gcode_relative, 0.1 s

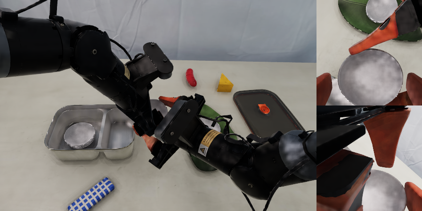R 301 -1 145, 67 71 -22, 72 -56 40, 77. L 305 10 158, 33 -37 -87, -88 -46 -13, 87. Camera -7 -6 485, 71 -1 -70, 1 -100 2

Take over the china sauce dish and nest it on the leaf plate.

T1 G91 G1 X0.0 Y0.0 Z0.0 A0.0 B0.0 C0.0 S65.0
T2 G91 G1 X1.3 Y8.9 Z3.8 A0.0 B0.1 C0.2 S86.1
